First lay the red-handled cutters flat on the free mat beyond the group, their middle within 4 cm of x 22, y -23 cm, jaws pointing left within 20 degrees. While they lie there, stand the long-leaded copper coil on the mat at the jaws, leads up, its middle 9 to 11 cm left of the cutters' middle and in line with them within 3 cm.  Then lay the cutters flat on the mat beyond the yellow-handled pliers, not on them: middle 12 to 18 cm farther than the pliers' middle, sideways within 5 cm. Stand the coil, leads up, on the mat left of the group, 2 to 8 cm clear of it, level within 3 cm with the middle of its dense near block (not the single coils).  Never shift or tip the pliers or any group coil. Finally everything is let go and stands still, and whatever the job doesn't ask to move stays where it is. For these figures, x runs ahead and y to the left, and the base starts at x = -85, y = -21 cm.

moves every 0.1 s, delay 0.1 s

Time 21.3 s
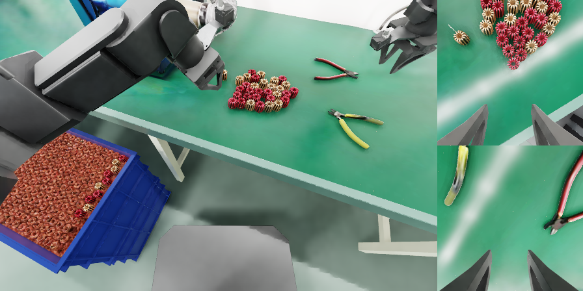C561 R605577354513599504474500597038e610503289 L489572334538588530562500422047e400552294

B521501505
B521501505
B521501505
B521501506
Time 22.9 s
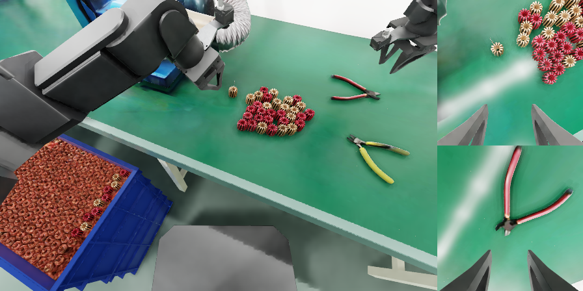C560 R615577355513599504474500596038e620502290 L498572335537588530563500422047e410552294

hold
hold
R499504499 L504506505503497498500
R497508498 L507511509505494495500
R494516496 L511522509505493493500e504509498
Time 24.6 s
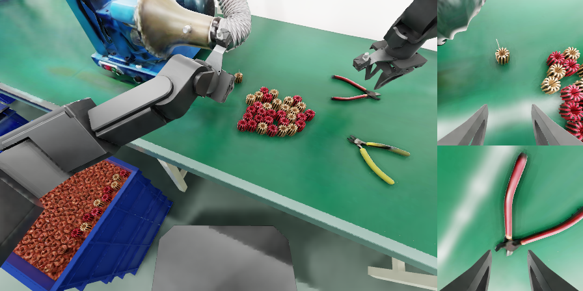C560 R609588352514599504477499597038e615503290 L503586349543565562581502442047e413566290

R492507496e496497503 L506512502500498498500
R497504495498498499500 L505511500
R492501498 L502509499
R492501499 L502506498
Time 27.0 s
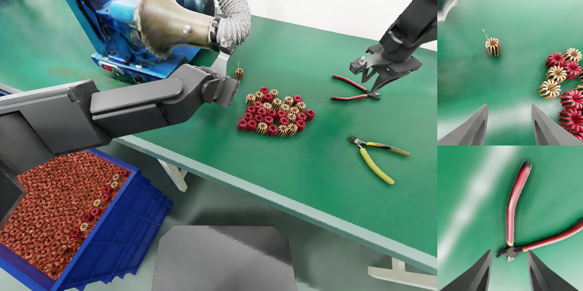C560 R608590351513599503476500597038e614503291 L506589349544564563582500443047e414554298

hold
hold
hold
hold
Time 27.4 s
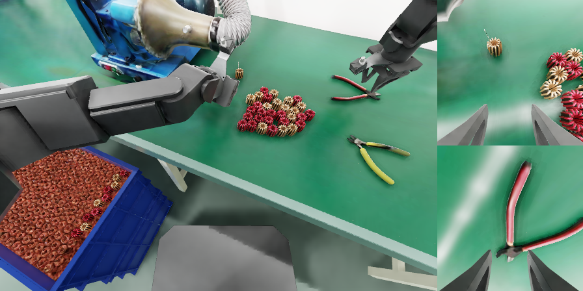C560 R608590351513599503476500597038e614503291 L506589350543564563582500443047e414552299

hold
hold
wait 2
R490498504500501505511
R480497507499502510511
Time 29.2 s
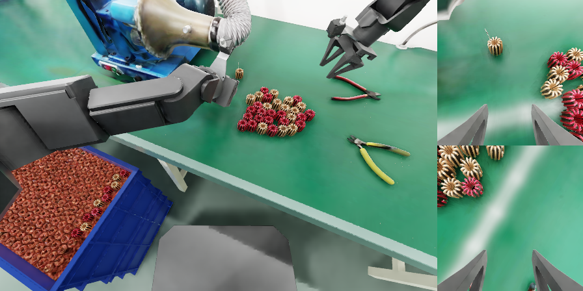C560 R575584362460591502488493599048e603504299 L506589350543564563583500444047e414551299

R479508508498504510500
R472505510498505514500
R480506508499505510500
R478508508499505510500
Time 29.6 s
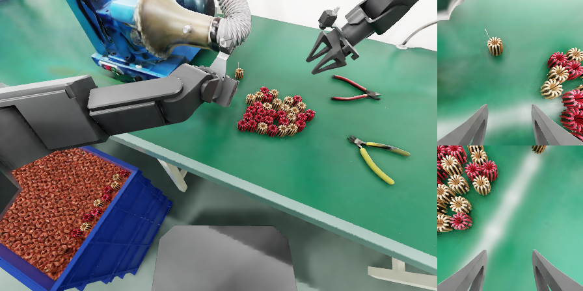C560 R564583365445583502493493600048e599508302 L506589350543564563583500444047e414551299

R474507509498505514500
R478509508498504512500
R475511507498504511500
R473507509498505513500
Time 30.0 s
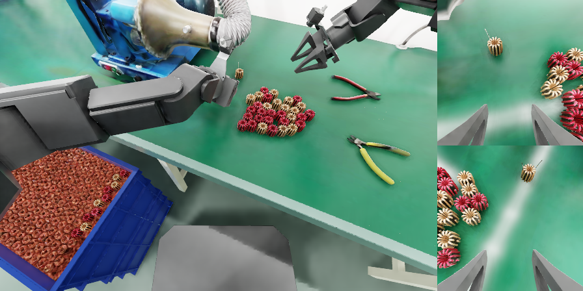C560 R553584368432574503498494600048e595513305 L506589350543564563583500444047e414551299

R477509508498504511500
R474511507498504511500
R472511508499506513500
R476512507498505512500
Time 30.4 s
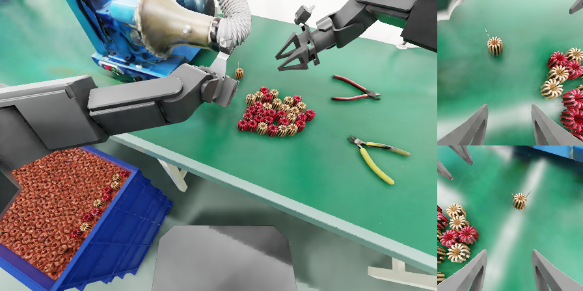C560 R541584371421561506503495600048e589518308 L506589350543564563583500444047e414551299

R478513504497503510500e483519506
R481511507498504508500
R484509507499504508500
R488510505499504507500
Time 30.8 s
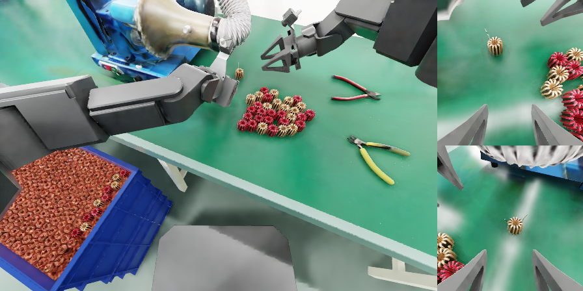C560 R531586373413549507506497600048e584523310 L506589350543564563583500444047e414551299

R493511503498504505500
R494509502498503504500
R496508503499503504500
R495507503499503504500
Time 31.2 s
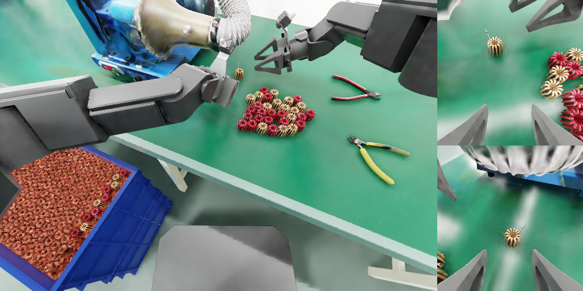C560 R526587375410543509508498600048e580527311 L506589350543564563583500444047e414551299

R496509502498503503500
R496509502498502503500
R496508502499502503500
R499510501
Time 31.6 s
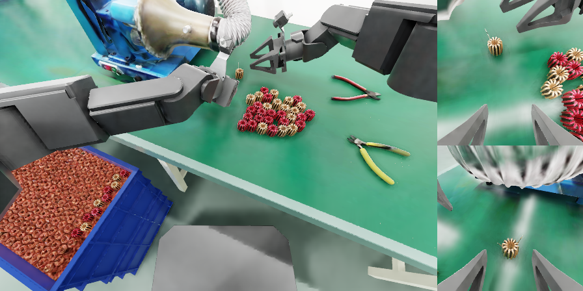C560 R523586376408538509509498600048e578528311 L506589350543564563583500444047e414551299

R503510499498502501500
R504509499
R505508500
R504509500
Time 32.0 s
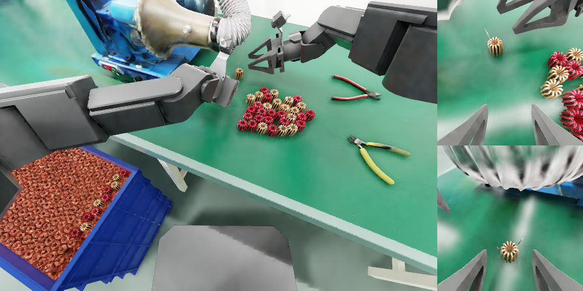C560 R522586376408537510510498599048e576529312 L506589350543564563583500444047e414551299

R504509499
R504507499
R502502500
R501499501
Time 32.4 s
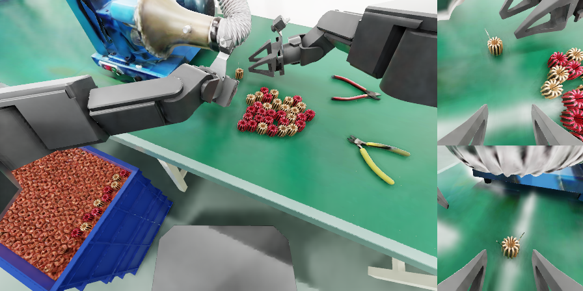C560 R523589376408537510511500599048e576530311 L506589350543564563583500444047e414551299

R502500501
hold
hold
R495505500
R490511501
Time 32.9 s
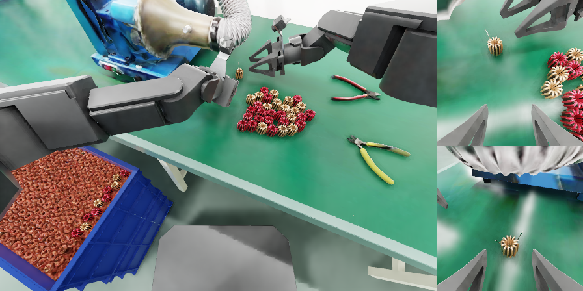C560 R523589376408537511511500599048e575530312 L506589350543564563583500444047e414551299

R490511500
R490512499
R495510501
R495511502
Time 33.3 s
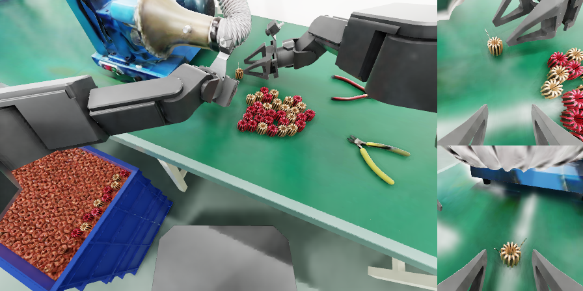C560 R519591376407536510511500599048e570532312 L506589350543564563583500444047e414551299

R495510500
R496509500
R498508500
R497509501e487505500
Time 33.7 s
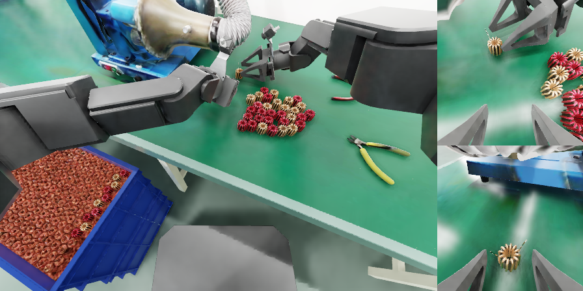C560 R517594377407536511511500599048e565534313 L506589350543564563583500444047e414551299

R495508500
R494504502
R497503501
R502503500
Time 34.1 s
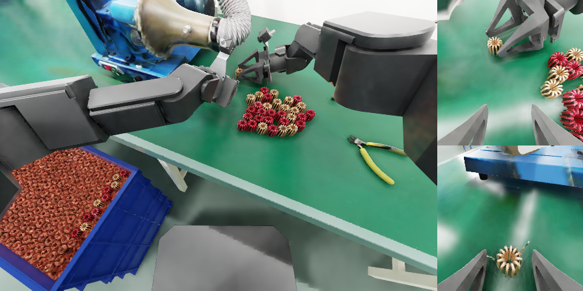C560 R515596377407536511511500599048e559536313 L506589350543564563583500444047e414551299

R503503500
R501503499
R499503499e503500500
R499503499e504500500
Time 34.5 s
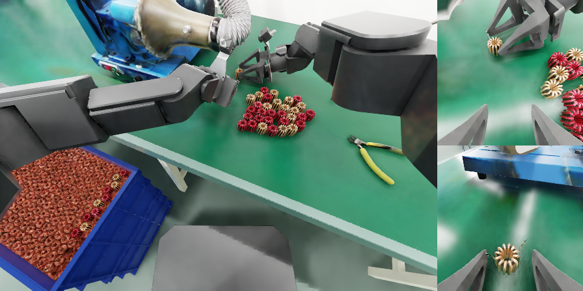C560 R517598377409540510511499599048e558536313 L506589350543564563583500444047e414551299

R493491504500503507500
R498497501
hold
hold
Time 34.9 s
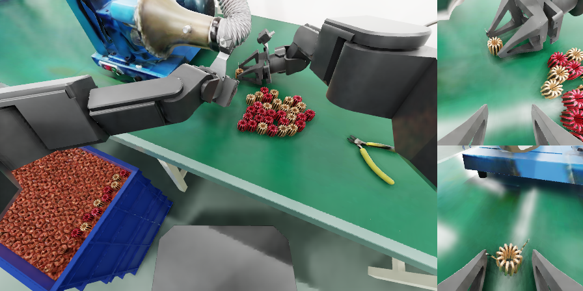C560 R515597377408537511512500599048e558536313 L506589350543564563583500444047e414551299

R500498501
R500497501
hold
hold
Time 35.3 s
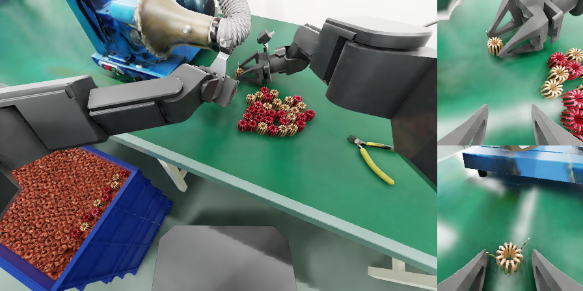C560 R515597377408537511512500599048e559536313 L506589350543564563583500444047e414551299

hold
hold
R501499500500500500492
R500499500500500500492
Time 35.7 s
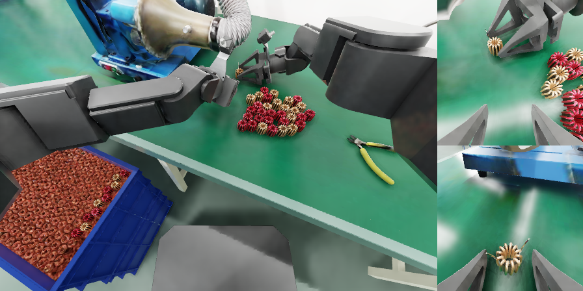C560 R515597377408537511512500599046e559536313 L506589350543564563583500444047e414551299

R500499500500500500485
R500499500500500500485
R500499500500500500485
R500499500500500500485
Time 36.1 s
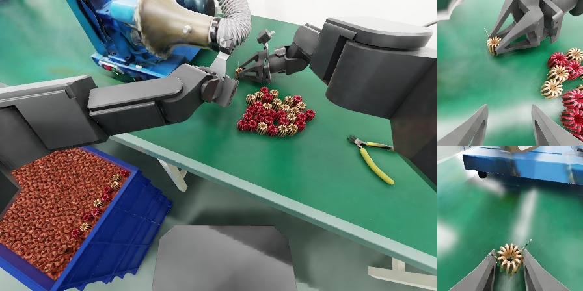C560 R515597377408537511512500599029e559536313 L506589350543564563583500444047e414551299

R500499500500500500492
R500499500500500500492
R513493497500500500492
R526487495500501500490
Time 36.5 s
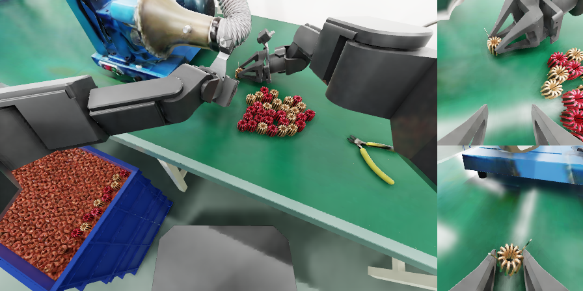C560 R515597377408538511512500599028e561536313 L506589350543564563583500444047e414551299

R525487494e561502489
R521494491501501503490
R509501489
R512502485499499502490e526505490
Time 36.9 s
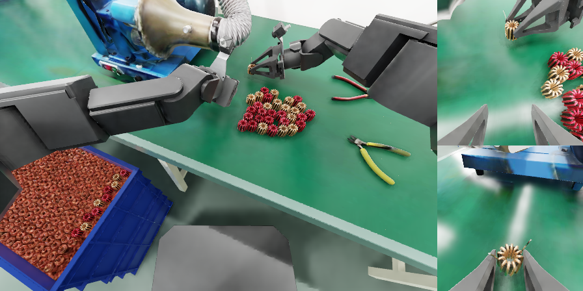C560 R525593376409538514515499599028e581537309 L506589350543564563583500444047e414551299

R520503493
R518504492500500499490
R512503494
R507505494
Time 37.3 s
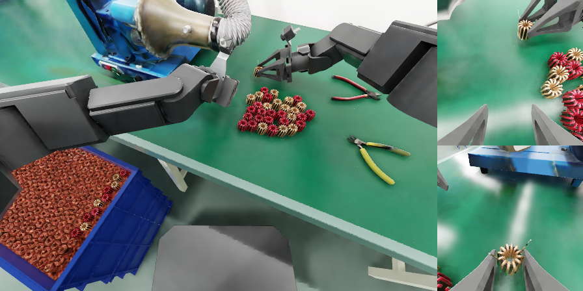C560 R530593374408537515516499599028e588537306 L506589350543564563583500444047e414551299

R506510495
R506513495
R507514496
R507514496499502499490
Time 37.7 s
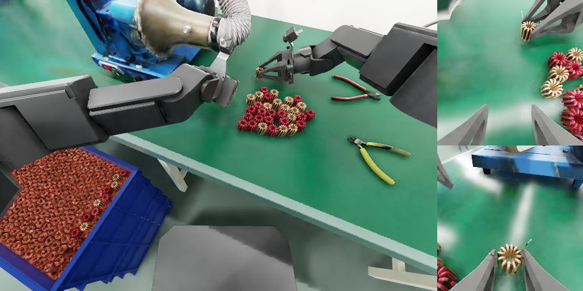C560 R531594373408536514515499599028e589538306 L506589350543564563583500444047e414551299

R507511498e503505497
R506507496
R505504497
R503503497
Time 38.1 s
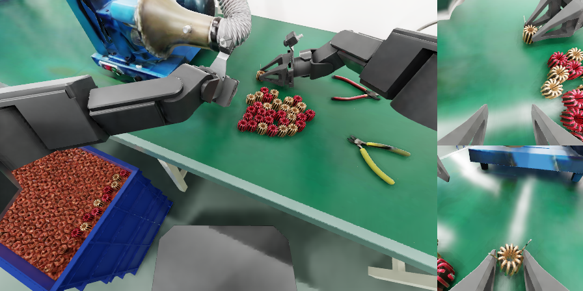C560 R533596373408537516517499599028e590539305 L506589350543564563583500444047e414551299

R503504497
R503504498
R502503498
R502502499
R502502499
